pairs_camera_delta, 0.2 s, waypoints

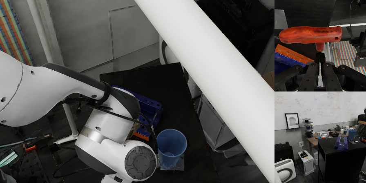R -57 185 1033, -19 11 98, -94 27 -21, 5. Camera 1035, 0 -57 -82

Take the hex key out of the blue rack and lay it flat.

position x=+19 y=+15 z=+21 rotation rx=+0.5 ry=-0.3 rz=-2.2 grip=-5
